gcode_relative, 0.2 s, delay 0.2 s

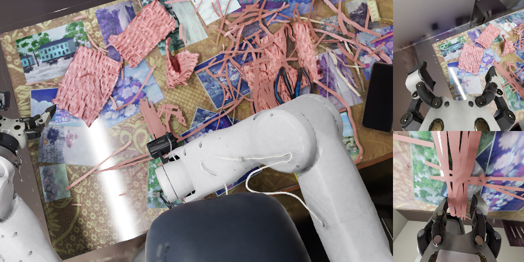R 248 25 13, -1 0 -100, 31 -95 0, 54. L 465 344 215, 81 -22 -54, -26 -97 1, 121. Camera 188 11 1251, 15 -2 -99, -15 -99 0

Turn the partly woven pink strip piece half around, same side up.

T1 G91 G1 X0.2 Y-0.7 Z20.7 A0.0 B0.0 C0.0 S13.7
